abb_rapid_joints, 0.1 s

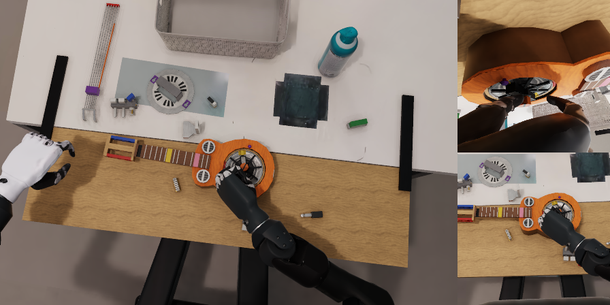R joints -38 -31 54 -15 -102 -8 22, 452 -33 66, 70 -2 -71, 18 97 15, 30, tips -16 93 168, -16 147 178, -33 104 137, -39 104 115, -53 104 115. L joints -17 55 5 -21 23 4 -45, 405 331 175, 5 -52 -85, 91 -33 25, 21, tips 42 109 147, 41 159 145, 50 116 106, 63 116 91, 86 113 82. Camera 297 -33 1038, 20 3 -98, 14 -99 0
T_ROB_R: MoveAbsJ [-38.1,-31.3,54.4,-15.0,-102.1,-8.3,21.8], vmax, fine, tool0;
T_ROB_R: g_MoveTo 30.5;
T_ROB_R: Set_thumb [-16.3,93.2,167.8];
T_ROB_R: Set_index [-15.9,147.1,177.8];
T_ROB_R: Set_middle [-33.4,104.2,136.6];
T_ROB_R: Set_ring [-38.9,104.4,115.4];
T_ROB_R: Set_little [-53.4,104.1,114.8];
T_ROB_L: MoveAbsJ [-17.4,55.3,5.1,-20.7,22.8,4.5,-45.1], vmax, fine, tool0;
T_ROB_L: g_MoveTo 21.1;
T_ROB_L: Set_thumb [41.6,109.5,147.1];
T_ROB_L: Set_index [41.0,159.2,144.9];
T_ROB_L: Set_middle [50.0,116.5,106.4];
T_ROB_L: Set_ring [62.6,115.8,91.1];
T_ROB_L: Set_little [85.6,113.3,82.1];

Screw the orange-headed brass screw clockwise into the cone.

T_ROB_R: MoveAbsJ [-40.5,-36.7,54.8,-10.8,-100.6,-10.1,8.3], vmax, fine, tool0;
T_ROB_R: g_MoveTo 36.1;
T_ROB_R: Set_thumb [-16.3,93.7,167.6];
T_ROB_L: g_MoveTo 22.4;
T_ROB_L: Set_thumb [41.6,109.7,147.0];
T_ROB_L: Set_little [85.5,113.3,82.0];
